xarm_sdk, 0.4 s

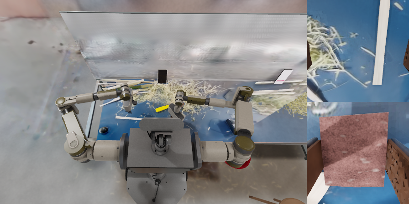R 329 -133 39, -1 0 -100, -84 -54 1, 51. L 402 211 125, 1 -1 -100, -100 8 -1, 83. Camera -154 29 1248, 47 0 -88, 1 -100 0
right.set_servo_cartesian([328.8, -133.2, 38.8, 179.6, 0.0, -57.4])
right.set_gripper_position(521)
left.set_servo_cartesian([401.8, 211.3, 125.0, -179.3, -0.4, -94.8])
left.set_gripper_position(840)

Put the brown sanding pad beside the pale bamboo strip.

right.set_servo_cartesian([386.3, -68.7, 91.7, 179.8, -0.1, -51.2])
right.set_gripper_position(408)
left.set_servo_cartesian([401.9, 211.3, 125.0, -179.3, -0.4, -94.8])
left.set_gripper_position(845)
